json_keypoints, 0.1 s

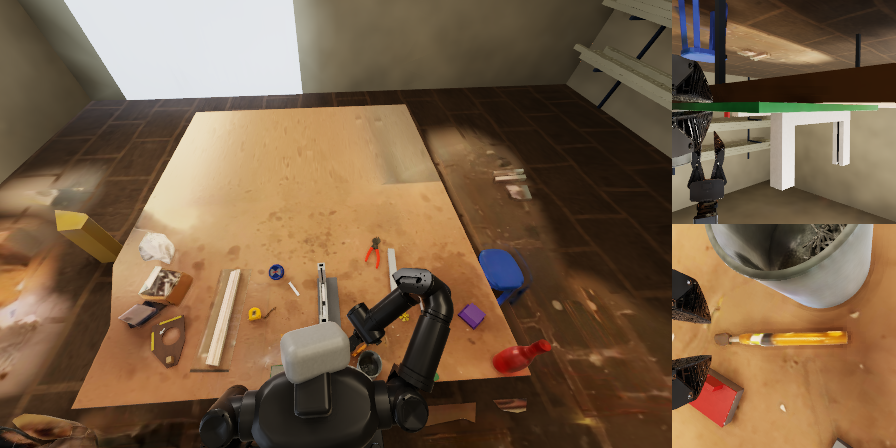R 279 -236 82, 13 -23 -97, 87 50 0, 27. L 82 125 3, 81 -58 0, 0 0 100, 5. Camera -49 -51 1307, 63 -3 -78, -6 -100 -1
{"right": {"points": [264.0, -208.6, 198.0, 258.6, -247.8, 82.3, 299.7, -224.1, 82.1]}, "left": {"points": [-15.2, 195.1, 2.4, 82.2, 125.0, 15.0, 82.2, 125.0, -10.0]}}

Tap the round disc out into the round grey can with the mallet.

{"right": {"points": [276.3, -228.1, 197.8, 267.9, -269.1, 81.7, 315.9, -236.9, 81.2]}, "left": {"points": [-13.1, 193.3, 27.6, 83.9, 122.8, 38.1, 84.0, 122.7, 18.1]}}
